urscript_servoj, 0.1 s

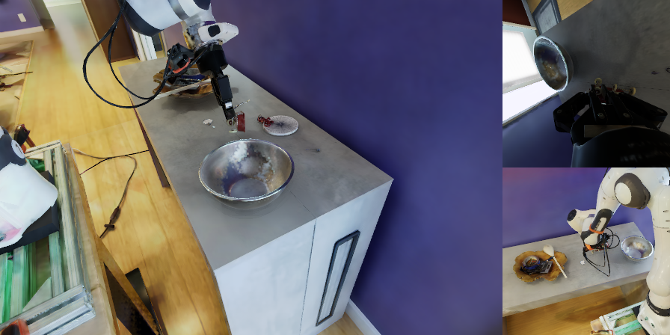R joints 19 25 -1 -128 -44 131 68, 477 49 88, -1 -56 -83, 21 81 -55, 20. Camera 199 -530 439, 38 67 -64, 84 -53 -6
servoj([0.3277, 0.4374, -0.0133, -2.2326, -0.7729, 2.2874, 1.1898])
rq_move(196)

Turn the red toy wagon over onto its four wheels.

servoj([0.4001, 0.3827, -0.0798, -2.3609, -0.9505, 2.4078, 1.5901])
rq_move(255)
